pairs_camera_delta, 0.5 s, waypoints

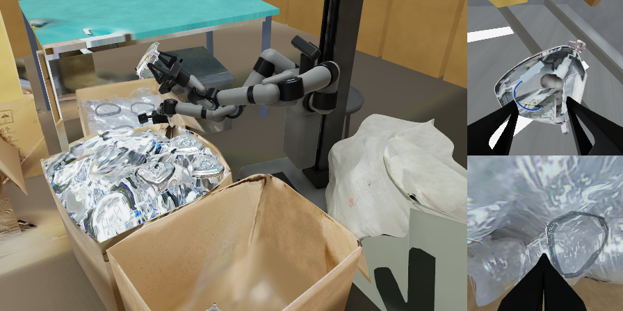R -376 -125 2246, -31 60 73, -30 -79 53, 0. L -272 -329 1557, -81 -50 -30, -23 74 -63, 67. Camera 1514, 0 -83 -56

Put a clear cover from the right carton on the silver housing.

R: position x=-11 y=+3 z=-2 rotation rx=-0.1 ry=-1.8 rz=+1.8 | L: position x=+1 y=-1 z=-2 rotation rx=-0.2 ry=+0.1 rz=+0.0 grip=-40
